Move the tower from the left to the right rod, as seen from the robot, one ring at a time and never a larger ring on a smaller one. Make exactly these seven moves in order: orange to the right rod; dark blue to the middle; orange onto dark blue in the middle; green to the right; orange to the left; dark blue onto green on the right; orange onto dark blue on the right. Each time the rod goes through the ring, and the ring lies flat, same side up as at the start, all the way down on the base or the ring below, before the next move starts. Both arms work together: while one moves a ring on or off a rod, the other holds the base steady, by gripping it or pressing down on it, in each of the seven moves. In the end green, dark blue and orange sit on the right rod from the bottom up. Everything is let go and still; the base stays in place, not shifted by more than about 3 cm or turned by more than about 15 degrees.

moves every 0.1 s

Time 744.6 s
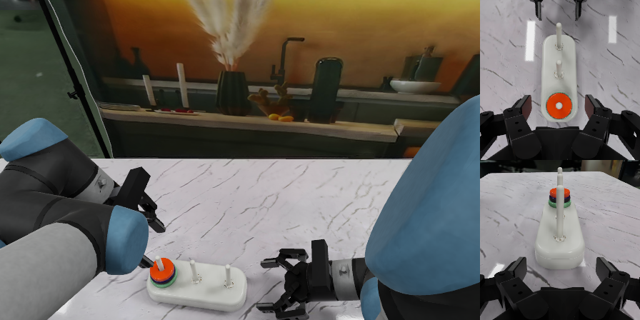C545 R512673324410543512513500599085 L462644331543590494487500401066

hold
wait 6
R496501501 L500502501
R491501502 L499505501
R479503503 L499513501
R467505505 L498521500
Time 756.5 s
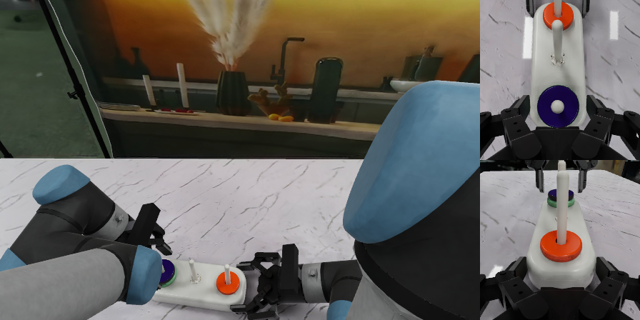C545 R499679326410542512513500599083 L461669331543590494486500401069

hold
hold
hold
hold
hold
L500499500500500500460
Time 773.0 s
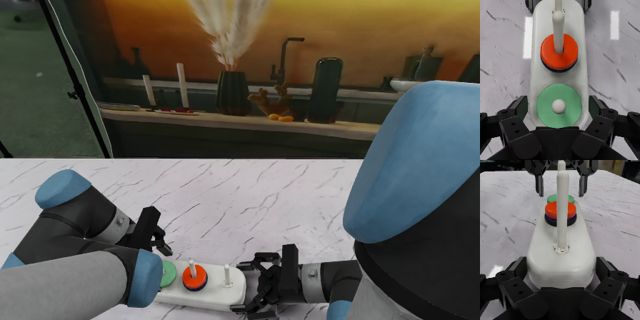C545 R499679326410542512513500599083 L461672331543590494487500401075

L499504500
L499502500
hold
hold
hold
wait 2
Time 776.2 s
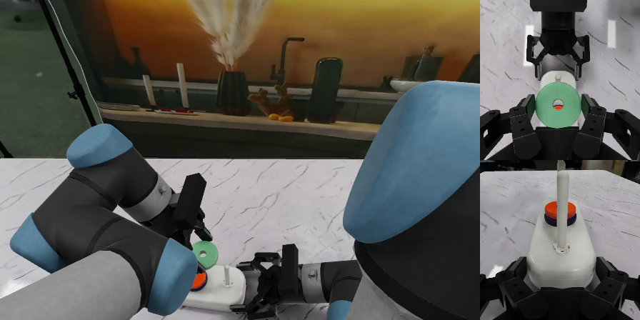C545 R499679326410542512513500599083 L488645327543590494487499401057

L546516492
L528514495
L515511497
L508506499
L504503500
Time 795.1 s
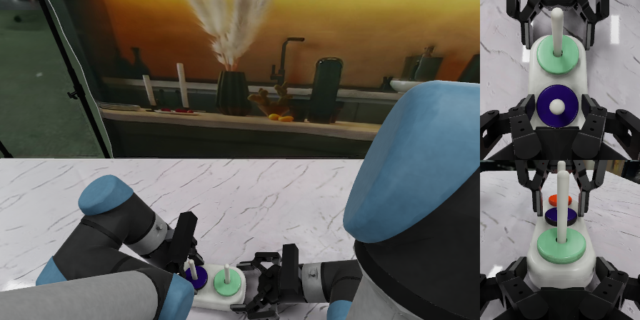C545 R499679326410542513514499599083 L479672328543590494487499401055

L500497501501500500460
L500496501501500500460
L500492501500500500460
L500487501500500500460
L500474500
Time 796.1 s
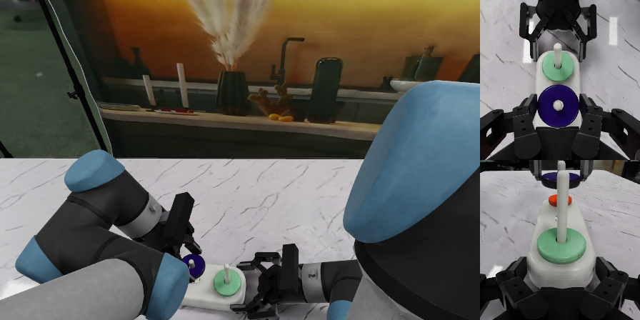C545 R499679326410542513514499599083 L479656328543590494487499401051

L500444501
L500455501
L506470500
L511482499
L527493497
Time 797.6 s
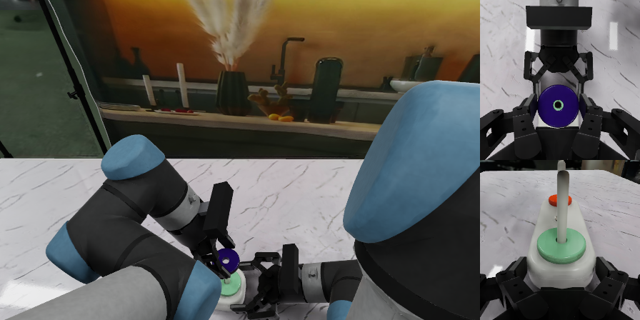C545 R499679326410542513514499599083 L497648326543590494487500401051

L500503500
L500502500
hold
hold
hold
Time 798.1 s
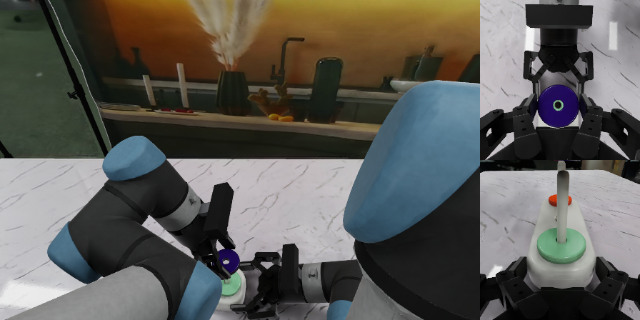C545 R499679326410542513514499599083 L497649326543590494487499401051

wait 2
L500504500
L499508500
L499509500
L499509500
L499508500
L500508500
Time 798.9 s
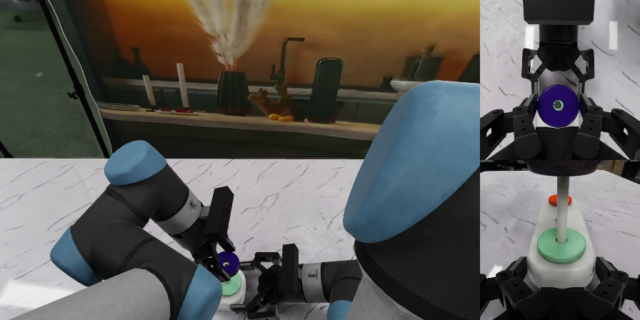C545 R499679326410542513514499599083 L497651326543590494487499401051

L500510500
L500512500
L500520500
L500527500
L500537500
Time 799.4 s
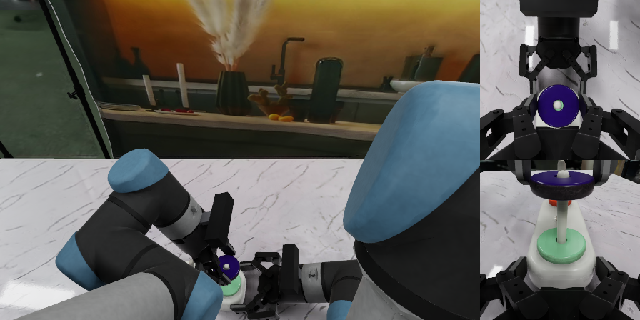C545 R499679326410542513514499599083 L497656326543590494487500401051

L499544499
L500542500
L500538500
L500527500
L500517500
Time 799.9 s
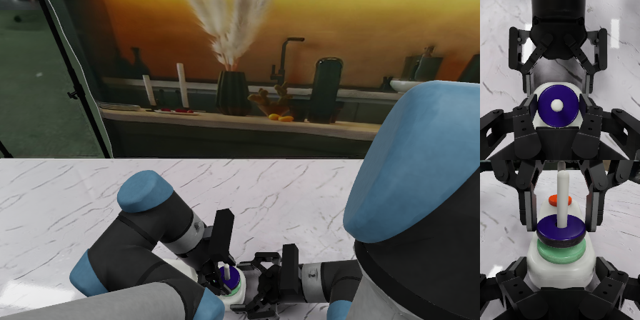C545 R499679326410542512514499599083 L497667326543590494487500401051

L500509500500500500518
L500503500500500500518
L500500500500500500518
L500499500500500500518
L500498500500500500516
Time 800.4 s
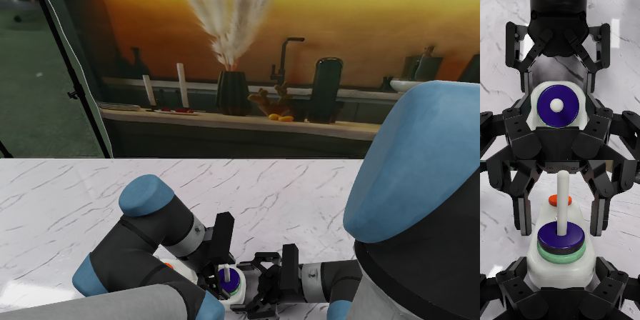C545 R499679326410542512514499599083 L497669326543590494487500401068

L500498500
L500498500
L500498500
L501498501
L501498501
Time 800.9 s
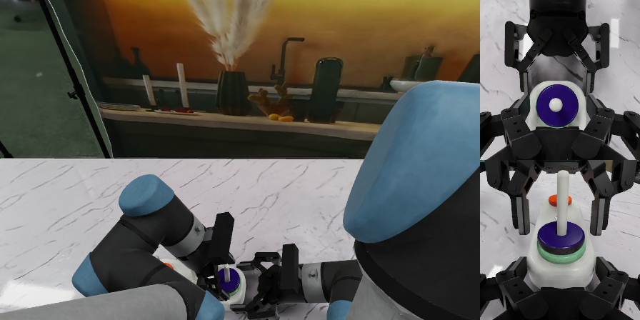C545 R499679326410542512514499599083 L497669326543590494487499401069

L501498501
L501498501
L501499501
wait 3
L500494500
L500487500
L498472500
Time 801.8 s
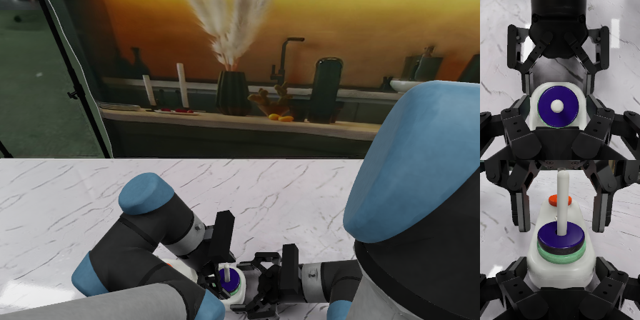C545 R499679326410542512514499599083 L497668326543590494487500401069

L496458500
L482459502
L468463504
L445475507
L427484510
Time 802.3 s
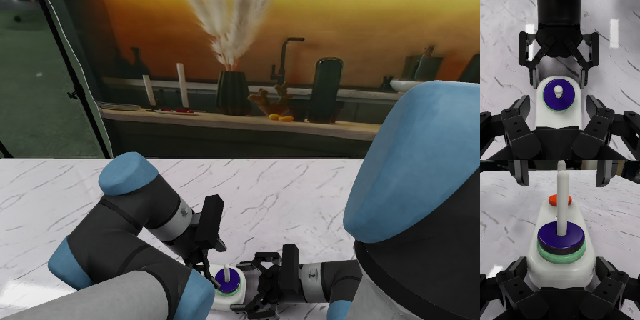C545 R499679326410542512514499599083 L490657327543590494487500401069

L415492511
L409496512
L420507510
L432517508
L453535505
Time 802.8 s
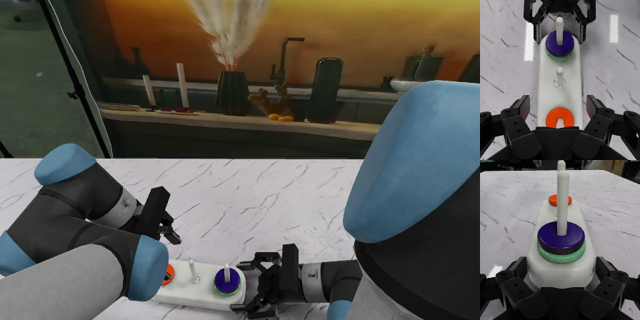C545 R499679326410542512514499599083 L466657330543590495487500401069

L471550502
L484550500
L492547499
L496534498
L497522497
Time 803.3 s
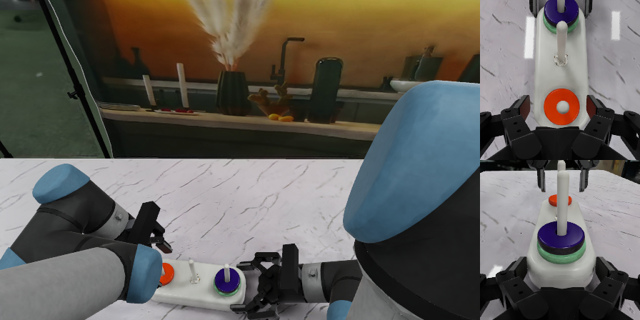C545 R499679326410542512514499599083 L461669332543590495487500401069

L498513497
L498508497
L499505497
L499504497
L499504497
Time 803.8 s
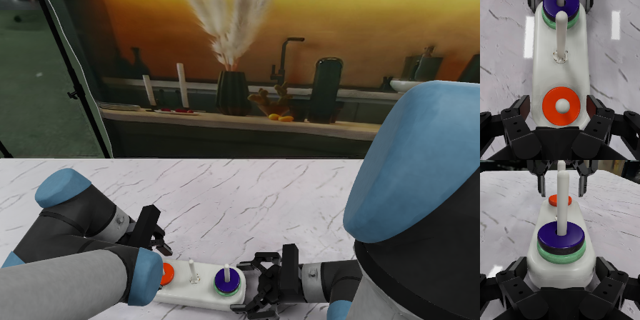C545 R499679326410542512514499599083 L461671331543590495487500401069

L499503497
L499502498
hold
hold
hold
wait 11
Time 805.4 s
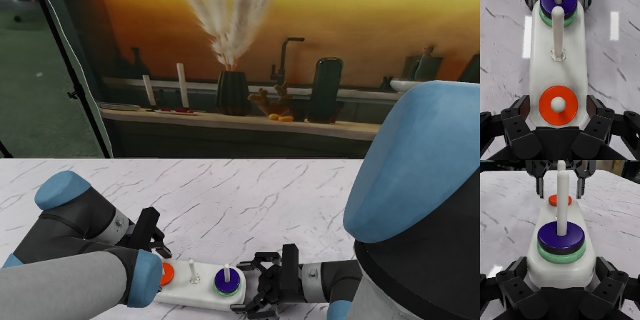C545 R499679326410542512514499599083 L461672331543590494487499401069

L501498501500500500460
L501497500500500500460
L501498500500500500460
hold
L500498500500500500460
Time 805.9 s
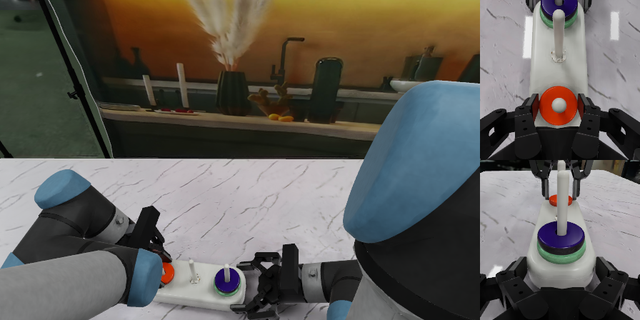C545 R499679326410542512514499599083 L461672331543590494487499401047

L501498500500500500460
L501493500500500500460
L501489500500500500460
L501475500
L500462500
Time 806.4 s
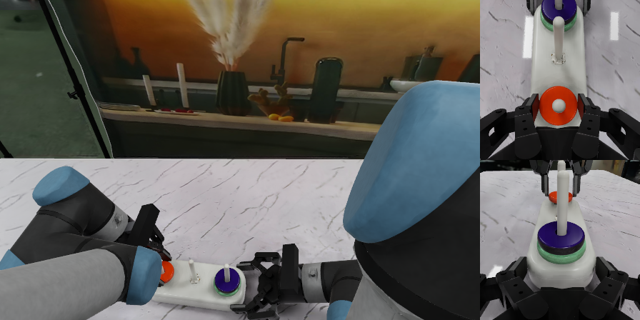C545 R499679326410542513514499599083 L461669331543590494487499401047

L500448500
L500438500
L500435500
L500434500
L500445500
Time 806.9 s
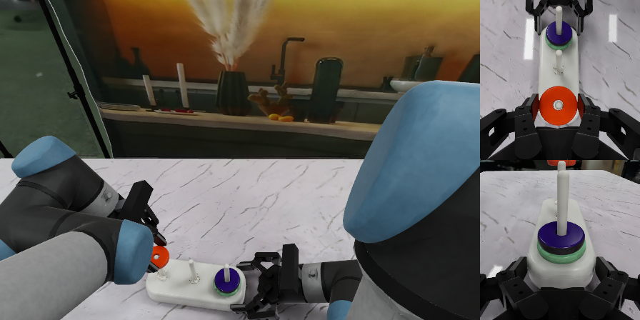C545 R499679326410542513514499599083 L461652331543590494487499401047

L500456500
L507471498
L514484497
L534493495
L553500493
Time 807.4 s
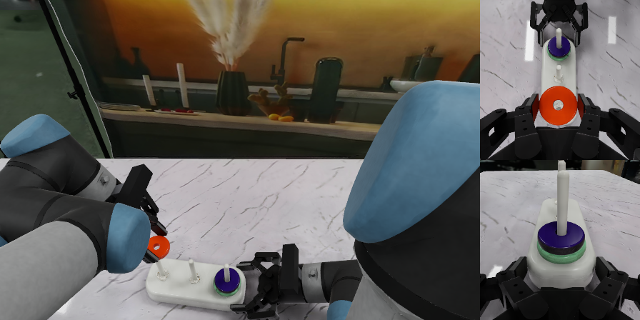C545 R499679326410542513514499599083 L464643330543590494487500401047

L573504490
L587506487
L588508486
L584510486
L564515488
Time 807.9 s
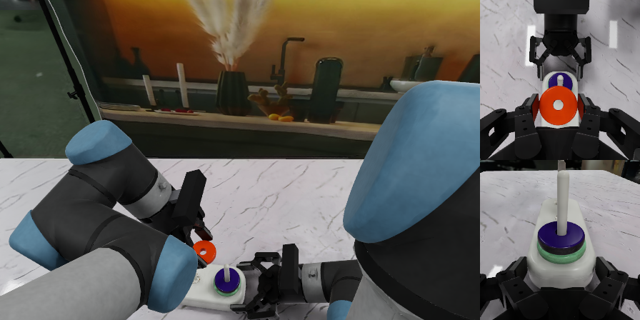C545 R499679326410542513514499599083 L488644328543590495487500401047

L545520491
L527518493
L514515495
L507511497
L502508498
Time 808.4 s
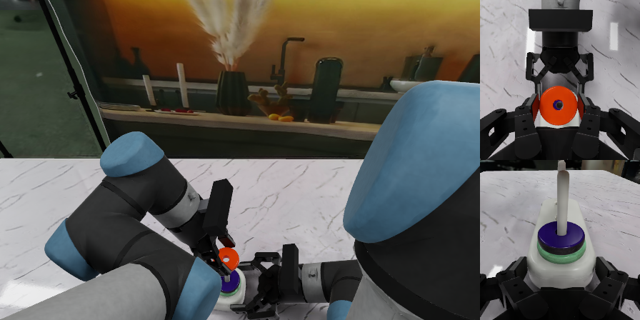C545 R499679326410542513514499599083 L497647326543590495487500401047

L501506498
L500504498
L499503499
hold
hold
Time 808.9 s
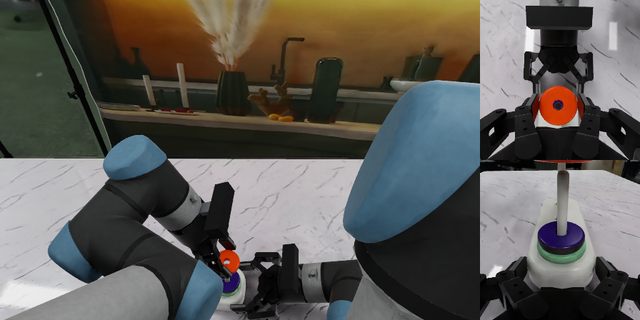C545 R499679326410542513514499599083 L497649326543590494487499401047

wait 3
L499500500
L498500500
L498503500
L499505500
L499506500
L500507500
L500507500
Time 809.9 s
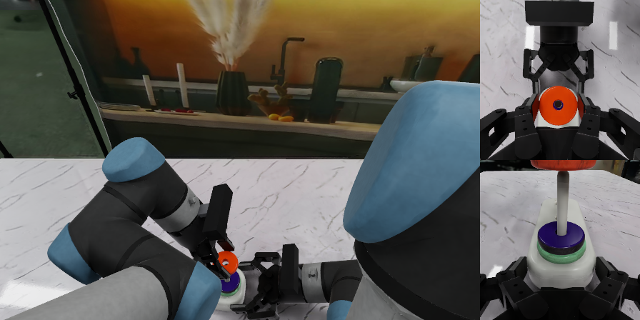C545 R499679326410542513514499599083 L496650326543590494487499401047

L500507500
L500510500
L501512499
L501518499
L500524499
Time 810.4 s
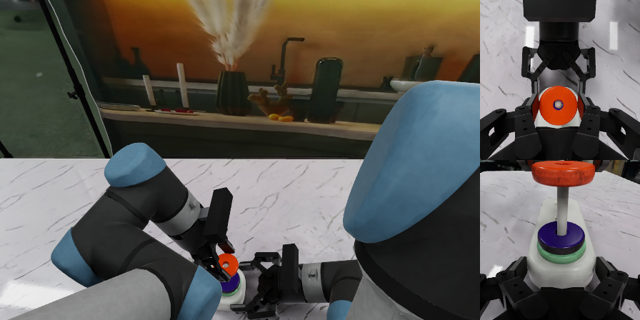C545 R499679326410542513514499599083 L496653326543590494487500401047

L500532499
L500537499
L501535500
L501532500
L501523500
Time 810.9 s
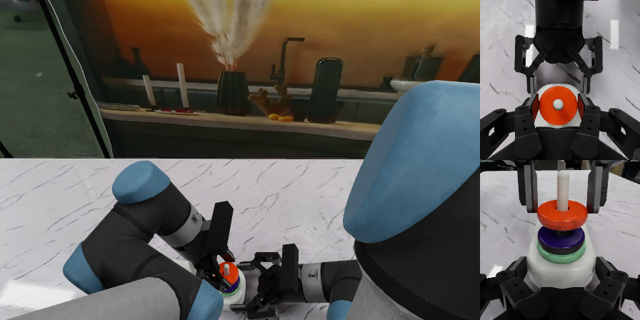C545 R499679326410542512514499599083 L496662326543590494487500401047

L501515500
L501508499500500500518
L501503499500500500518
L500500499500500500518
L500499500500500500518
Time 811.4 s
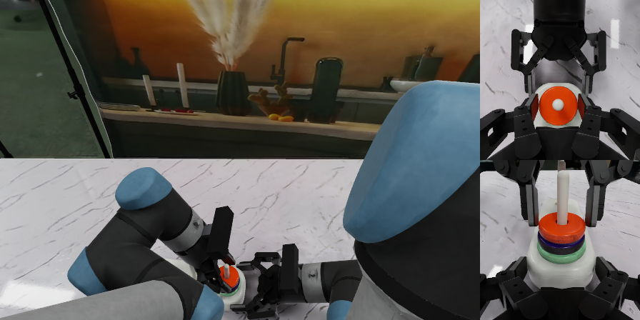C545 R499679326410542512513499599083 L497665326543590494487500401056

L500498500500500500516
hold
hold
hold
hold
hold
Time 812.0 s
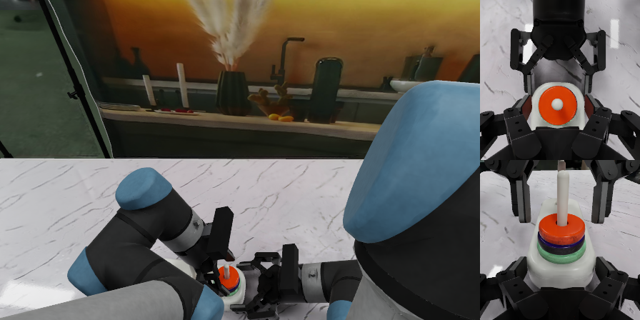C545 R499679326410542512513499599083 L496666326543590494487499401065

L501498500
L501498501
L501498501
hold
hold
hold
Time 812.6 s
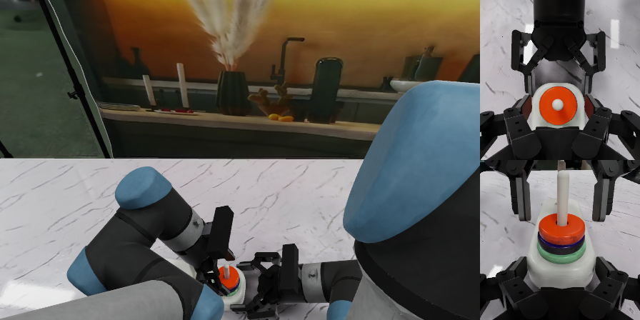C545 R499679326410542512513499599083 L497665326543590494487499401065

hold
hold
R500500499499499500514 L500494500500500500519
R500499499 L500488500500500500519
L500471500500500500519
L500455500500500500519
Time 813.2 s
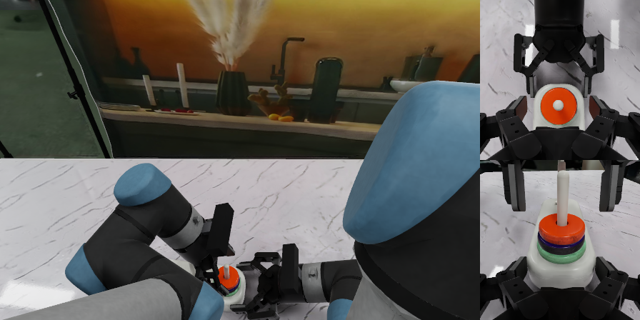C545 R499679326410542512513500599084 L497662326543590494487500401080

R505498499 L495440500500500500509
R511497499 L490429501
R521490499 L477430502
R529485498 L466433503
R536475498 L465447503
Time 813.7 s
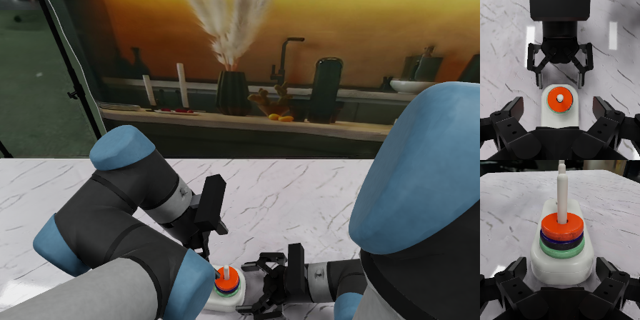C545 R503677325410542511512501599085 L493643327543590494487500401085

R541466497 L467460503
R537467497 L476474502
R531470498 L485485501
R522479499 L492492501
R514486500 L496496500
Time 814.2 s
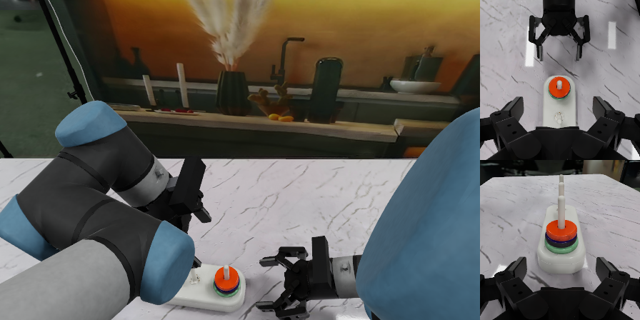C545 R512669324410542511512501599085 L486635327543590494487500401085

R508492501 L498498500
R505496501
R503498502
R503498502
R502499502
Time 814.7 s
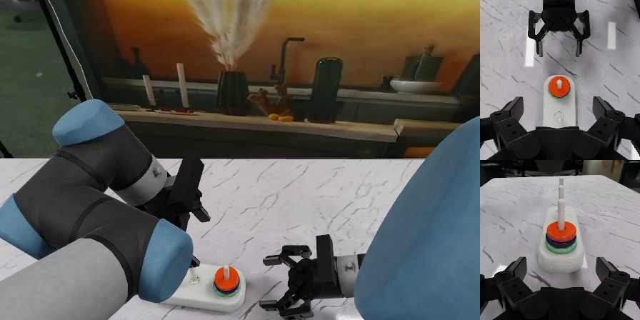C545 R513667323410542511512501599085 L486634327543590494487500401085

R502499502
hold
hold
hold
hold
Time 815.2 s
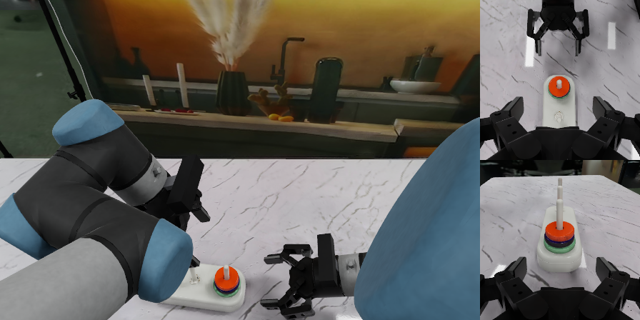C545 R514667324410542511513500599085 L486634327543590494487500401085

hold
hold
hold
hold
hold
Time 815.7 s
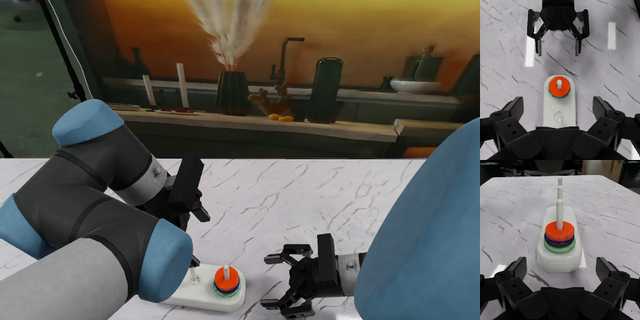C545 R514667324410542511513500599085 L486634327543590494487500401085

hold
hold
hold
hold
hold
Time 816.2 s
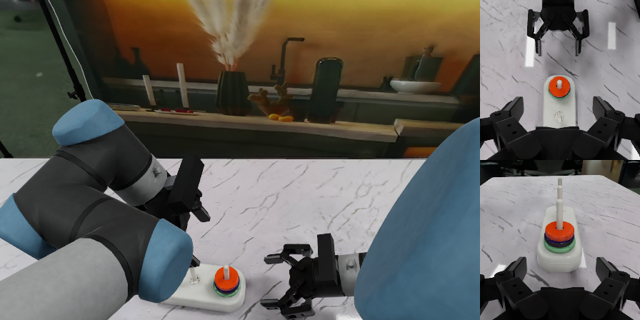C545 R514667324410542511513500599085 L486634327543590494487500401085

done
